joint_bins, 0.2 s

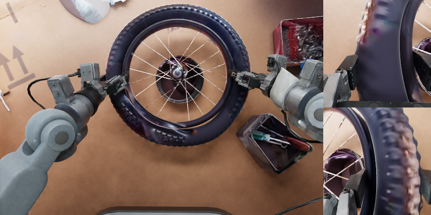R joints -27 30 -51 88 103 -10 7, 467 -229 136, 48 40 -78, 3 -90 -44, 61. L joints 65 -56 -1 -97 -70 27 -24, 462 131 144, 59 -32 -74, 0 -92 40, 60. Camera 294 3 847, 9 0 -100, 0 -100 0

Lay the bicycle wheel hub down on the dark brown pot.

128 127 128 127 129 127 127 51 126 127 130 129 129 129 128 52
